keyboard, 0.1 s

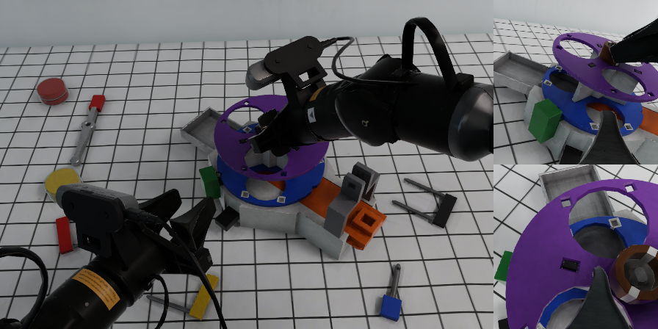R 32 431 423, -40 71 58, 82 1 57, 52. L -73 411 282, 50 19 84, 85 -30 -43, 43. Camera 581, -2 77 63, 100 2 0

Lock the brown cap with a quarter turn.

R> a1 f2 w2
